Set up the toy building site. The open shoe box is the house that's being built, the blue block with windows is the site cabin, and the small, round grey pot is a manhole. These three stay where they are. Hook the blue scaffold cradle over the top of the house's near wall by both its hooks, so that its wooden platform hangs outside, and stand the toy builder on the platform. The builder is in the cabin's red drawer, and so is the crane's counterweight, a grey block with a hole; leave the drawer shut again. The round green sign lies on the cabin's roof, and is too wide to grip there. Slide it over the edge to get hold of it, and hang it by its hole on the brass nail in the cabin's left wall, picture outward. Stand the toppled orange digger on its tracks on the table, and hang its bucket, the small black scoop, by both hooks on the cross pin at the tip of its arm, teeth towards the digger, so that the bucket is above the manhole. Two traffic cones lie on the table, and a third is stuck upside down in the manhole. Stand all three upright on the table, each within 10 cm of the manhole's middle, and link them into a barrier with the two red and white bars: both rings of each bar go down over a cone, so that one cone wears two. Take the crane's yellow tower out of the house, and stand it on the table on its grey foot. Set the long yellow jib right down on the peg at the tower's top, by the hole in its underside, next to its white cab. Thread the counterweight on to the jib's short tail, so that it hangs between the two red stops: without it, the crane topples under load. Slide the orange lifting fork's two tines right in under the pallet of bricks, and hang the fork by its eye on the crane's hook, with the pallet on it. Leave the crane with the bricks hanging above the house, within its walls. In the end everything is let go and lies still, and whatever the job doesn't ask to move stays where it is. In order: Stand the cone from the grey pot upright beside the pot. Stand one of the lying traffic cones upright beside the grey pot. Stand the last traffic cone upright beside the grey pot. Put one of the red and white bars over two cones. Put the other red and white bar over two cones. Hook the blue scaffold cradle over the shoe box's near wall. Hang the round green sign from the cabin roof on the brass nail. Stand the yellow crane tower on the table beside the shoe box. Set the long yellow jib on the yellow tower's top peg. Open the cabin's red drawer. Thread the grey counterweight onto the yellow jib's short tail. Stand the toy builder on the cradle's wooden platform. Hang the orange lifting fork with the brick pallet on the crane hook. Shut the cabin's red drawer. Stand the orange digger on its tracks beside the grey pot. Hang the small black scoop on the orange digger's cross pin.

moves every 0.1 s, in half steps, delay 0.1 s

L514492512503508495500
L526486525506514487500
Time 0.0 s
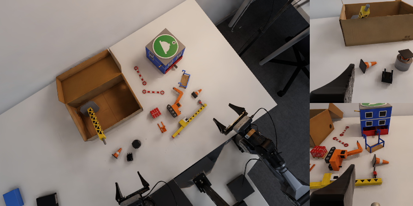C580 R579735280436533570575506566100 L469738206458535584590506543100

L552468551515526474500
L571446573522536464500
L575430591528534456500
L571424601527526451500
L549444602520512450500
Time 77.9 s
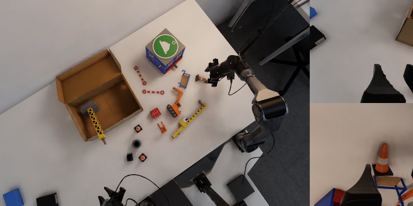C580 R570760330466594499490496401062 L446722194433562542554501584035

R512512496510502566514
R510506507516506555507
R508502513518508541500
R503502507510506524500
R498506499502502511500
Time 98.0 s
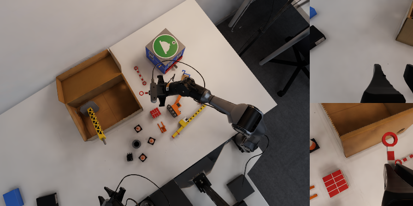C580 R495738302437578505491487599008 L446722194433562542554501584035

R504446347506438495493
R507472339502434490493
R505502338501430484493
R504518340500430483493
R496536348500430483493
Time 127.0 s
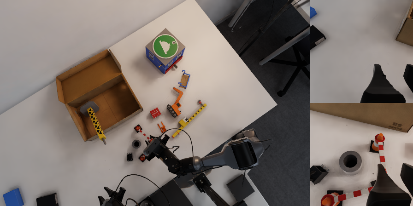C580 R493750249447570548566500575029 L446722194433562542554501584035

R519418579497488515508
R526420606501484516510
R529428620504482515507
R538446628509480511510
R542458629513478509507
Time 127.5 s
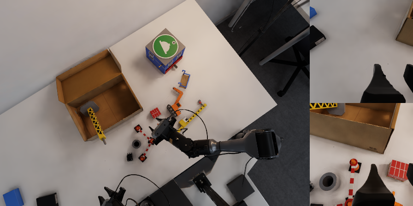C580 R500735270439565545563505578046 L446722194433562542554501584035

R554472625517478504510
R561480623519478504507
R573490616520478502511
R582498610522476500508
R591510600520476499512
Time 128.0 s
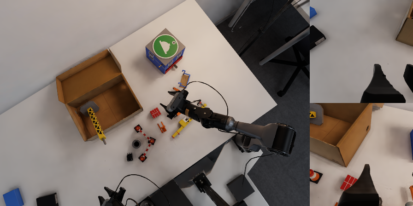C580 R515731298433559545554498584063 L446722194433562542554501584035

R597516592521476498508
R603528579518476498513
R607534570515476503510
R608552555508476506516
R604570543504474508512
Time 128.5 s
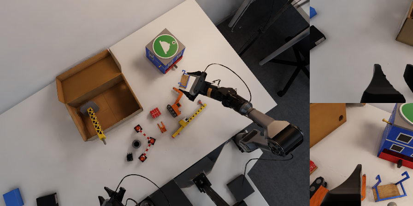C580 R538736318429555544544487589084 L446722194433562542554501584035

R582596525493476510513
R563612514484476513508
R533598501479482512500
R515578493480486511500
R499540494489490509500
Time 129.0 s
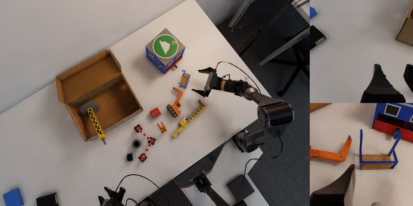C580 R555757324422555530533495594099 L446722194433562542554501584035

R494514498496492509500
R492496502500494507500
R493492503500496507500
R493492503501498506500
R493494503500498507500
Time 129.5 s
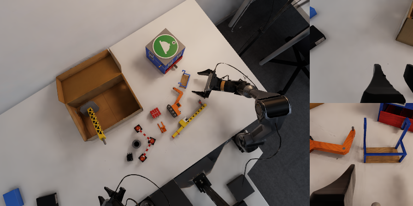C580 R555761323421555526531499595099 L446722194433562542554501584035

R494496501
R496496502
hold
hold
hold
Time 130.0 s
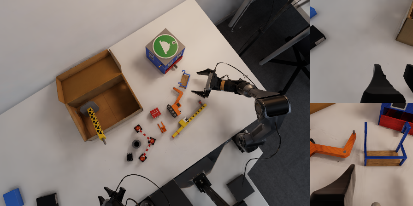C580 R554760323419553525530500595099 L446722194433562542554501584035

hold
R489508505
R479514510
R462522513501502498500
R453528516
R457530516
R461530514
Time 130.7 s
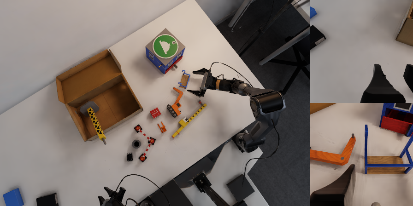C580 R548763325418552525530500595099 L446722194433562542554501584035

R474524513
R480518508
R489512505
R496508502
R500506500
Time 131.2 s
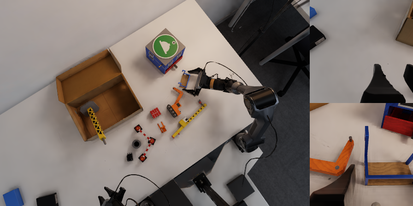C580 R543766327419552526530500595099 L446722194433562542554501584035

R500506500
R500506500499502497486
R500506500499502497486
R500506500499500497493
R501504498
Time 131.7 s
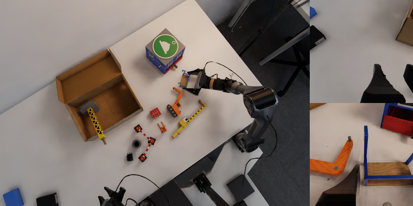C580 R543767327419552526531500595086 L446722194433562542554501584035

hold
hold
R499500497500500500460
R499500497500500500460
R499500497500500500460
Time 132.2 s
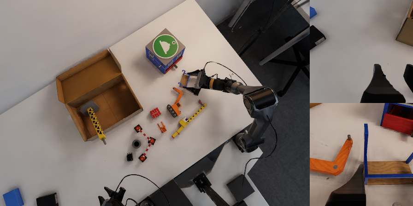C580 R543767327419553526531500595075 L446722194433562542554501584035

R500500500500500500460
R500500500500500500460
R500484500
R501470503503502499490
R496428509512504501490
R493392514519504504490
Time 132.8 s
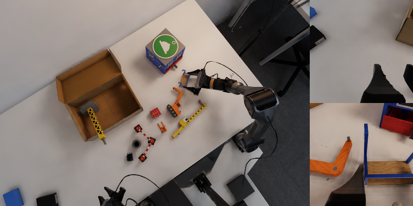C580 R543765327420553528532498595076 L446722194433562542554501584035

R480366515525508503490
R470356516528510502490
R451354515525514503490
R437354510521516505490
R422364500513520506490
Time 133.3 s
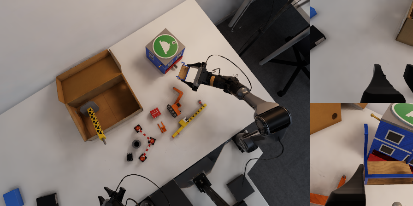C580 R537740330421547540536482592076 L446722194433562542554501584035

R414372491506524509490
R404386477496528512490
R399394467490530515490
R396410450483532517490
R397422438477532518490
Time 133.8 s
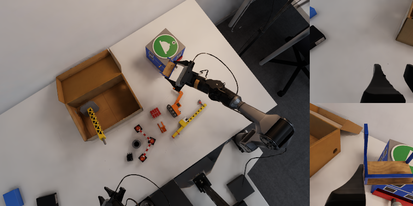C580 R516717325426543552550482585076 L446722194433562542554501584035

R400446423475532515490
R403470411470530511490
R413496401470532508490
R419510393471530507490
R431528389472530505490
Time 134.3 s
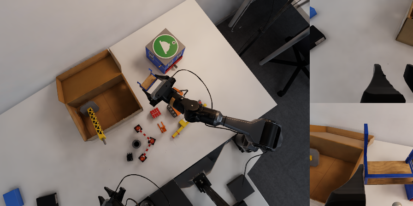C580 R493709306433546559566500575076 L446722194433562542554501584035

R439538385474530502490
R450554385480528498490
R459564387482528495490
R471582395487526491490
R478592402489524488490
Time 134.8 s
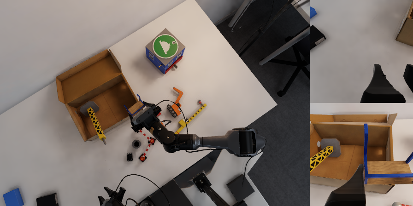C580 R480720280444556561577508563076 L446722194433562542554501584035

R485602424493522485490
R488606440497520483490
R486584478501516488490
R484562509503512492490
R485530526501508498490
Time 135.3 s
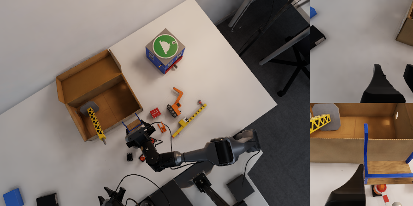C580 R476742265458564564584500555076 L446722194433562542554501584035

R487508533502506501490
R492496529
R496492519
R496492512
R497492508
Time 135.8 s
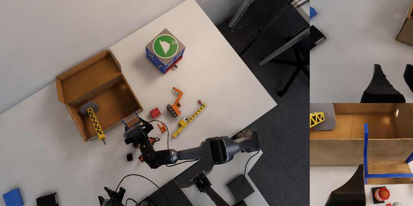C580 R474746268460564566585500552076 L446722194433562542554501584035

R497492508
R499492509
R499494509
R500496507
R499496504
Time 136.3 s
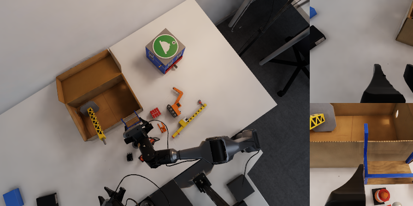C580 R474745268460564566586500552076 L446722194433562542554501584035

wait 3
R498502506
R498504510
R498504510
R494508508502500501490
R494512505
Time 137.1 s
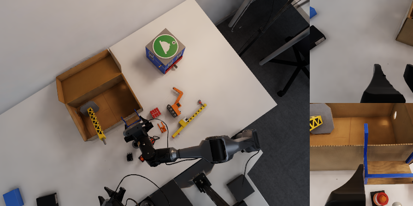C580 R474745270461563567586500551076 L446722194433562542554501584035

R492514504
R494516501
R497518498
R498518496
R498522496503500502490
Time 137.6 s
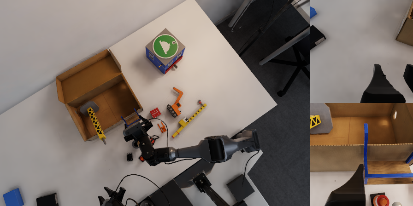C580 R474747271461563567586499551076 L446722194433562542554501584035

R498526496508498503490
R499530497508498503490
R501530496508498503490
R501528496507500505490
R502522494
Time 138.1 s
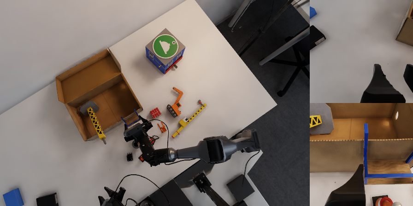C580 R473750271459558570586500551076 L446722194433562542554501584035

R502516494
R502512494
R502510494
R502510494
R502508494
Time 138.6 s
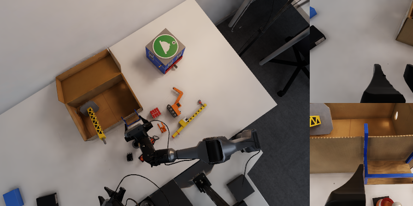C580 R473751271458557571586500551076 L446722194433562542554501584035

R501506496
hold
hold
R501500498501498498525
R501500498501498498525
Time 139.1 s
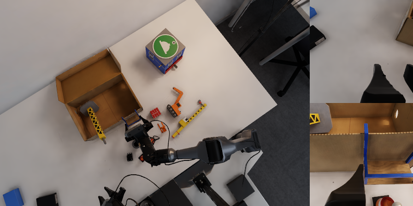C580 R473752271458557571586500551077 L446722194433562542554501584035

R500500500500500500521
hold
hold
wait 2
R510484482
R521470466
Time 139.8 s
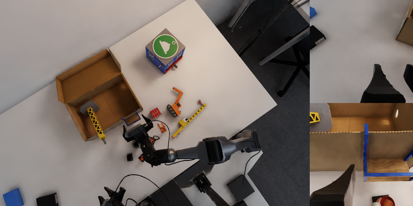C580 R474752271458557571586499551099 L446722194433562542554501584035

R531458451
R538450449
R532466468
R522482489498506499500
R514496500498506499500
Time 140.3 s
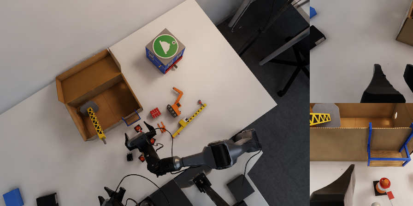C580 R477745261456556570585500553099 L446722194433562542554501584035

R513498509499506497500
R512498508499506497500
R512498508
R508498506
R504496505
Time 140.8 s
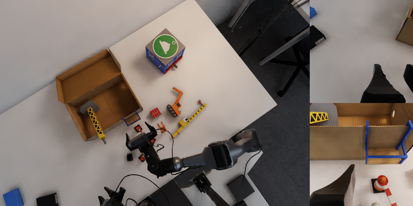C580 R478745261458557571586500552099 L446722194433562542554501584035

R502496504
hold
hold
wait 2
R505490518497500498500
R512480535495502494500
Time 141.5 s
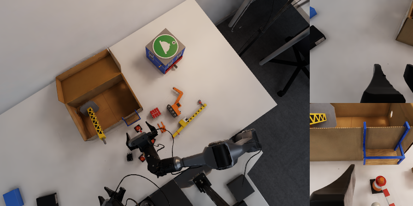C580 R479745262459557571586499551099 L446722194433562542554501584035

R524462570490502490500
R535450597486500485500
R540444615481496485495
R541442621479492485495
R532448622479486488495
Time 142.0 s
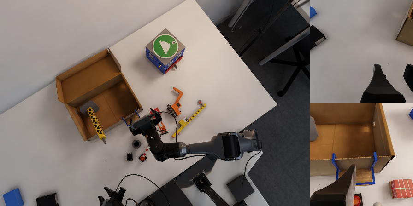C580 R486735280467566567588496547096 L446722194433562542554501584035

R524452624480482491500
R509454628482476497500
R499454631486474503500
R489462636493474510500
R484470640499474512500
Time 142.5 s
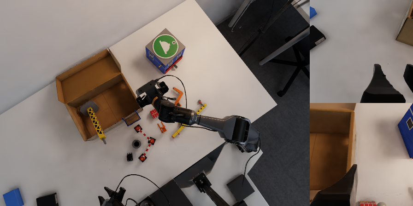C580 R493725309466577553583498556093 L446722194433562542554501584035

R481490643504476512495
R485502645506478512495
R491510647511482512500
R498512647513484514500
R508516647515488513500
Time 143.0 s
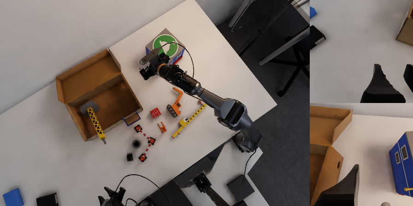C580 R493725339455575549575503566088 L446722194433562542554501584035

R518520646518490513500
R527524640518494513500
R534526638519496511500
R529520610515498510500
R521514582513498509500
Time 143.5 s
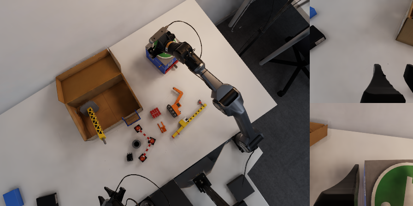C580 R501731368449568552572500569088 L446722194433562542554501584035

R505504545510498507500
R494494520507498507500
R487490508507498507500
R488488506507500507500
R488490506505500506500
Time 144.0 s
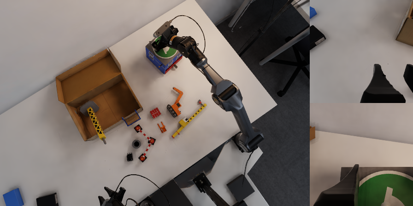C580 R504734375448566554571499570088 L446722194433562542554501584035

R491492506504500505500
R492492504
R493496503
R496500502
R497502501
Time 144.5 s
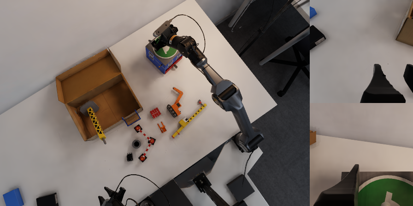C580 R503732376446564555571499570088 L446722194433562542554501584035

R498504499
hold
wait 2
R498504499
R498508499
R497518498
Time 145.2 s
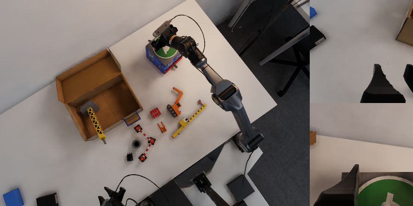C580 R502733376446563555571500570088 L446722194433562542554501584036

R498530496
R499534494
R499528494
R499518494
R500520493500498500500
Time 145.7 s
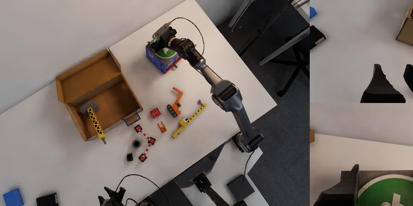C580 R502737376445562556572500570088 L446722194433562542554501584036

R503520492
R503520492
R507520490496498495500
R511520488495498494500
R518522481495500494500
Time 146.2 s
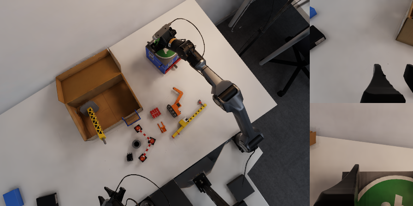C580 R501737376444560557571500570088 L446722194433562542554501584036

R524522475495500494500
R529522472495500494500
R532522471495500494500
R532524471493500495500
R534524472493502495500
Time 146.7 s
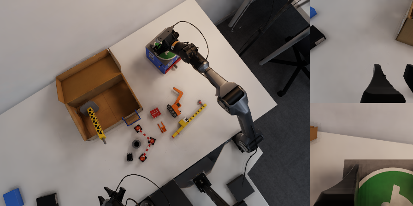C580 R505737372444561557571499570088 L446722194433562542554501584036

R535524473493502495500
R538526473493502495500
R538526473493500495500
R537528475493502495500
R531528480493502493500
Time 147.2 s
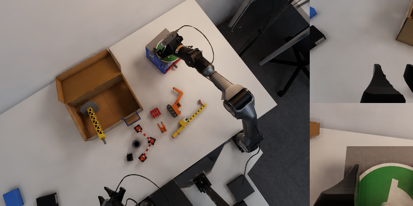C580 R509736367444560557571500570088 L446722194433562542554501584036

R526528484493502493500
R521520488492500494500
R518514491492500494500
R516496494492500494495
R516480494493502495495
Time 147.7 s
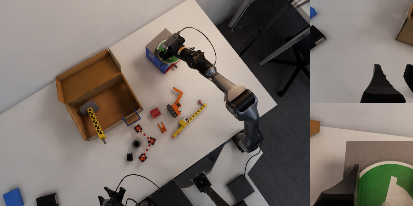C580 R511736365444560557572500570087 L446722194433562542554501584036

R529460486493512507491
R542440478494522520493
R564432464492538540490
R580434455491550555493
R586450450489552568490
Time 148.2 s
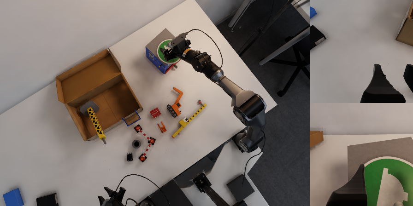C580 R517727360445557561579513559073 L446722194433562542554501584036

R581462447489550575493
R570478444490542578490
R559488443486536583493
R546500444485526585489
R536510447484522583492
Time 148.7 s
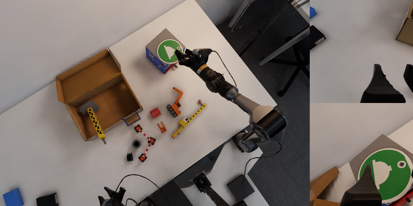C580 R532722350446534577576560527056 L446722194433562542554501584036

R523522453480514586489
R514532456478510584493
R503546461474504584492
R495564465469498580495
R491562472473496564500
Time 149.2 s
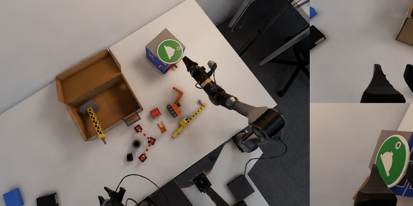C580 R537727342442512581530595507041 L446722194433562542554501584036

R490552476479494548500
R494532484487494525500
R498518489493496510500
R500512490
R501512491
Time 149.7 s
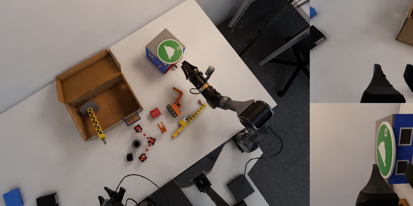C580 R535733339439505579503600496040 L446722194433562542554501584036

R501512491
R502512494
R502510494
R501506496
R501504498
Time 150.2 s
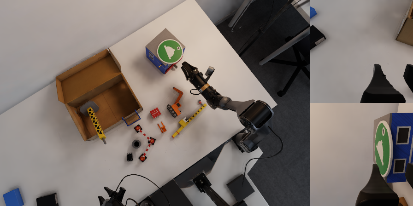C580 R535734339439506579504600496040 L446722194433562542554501584036

hold
hold
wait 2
R495502511500498500500
R486502520502496501500
R477500533502494501500
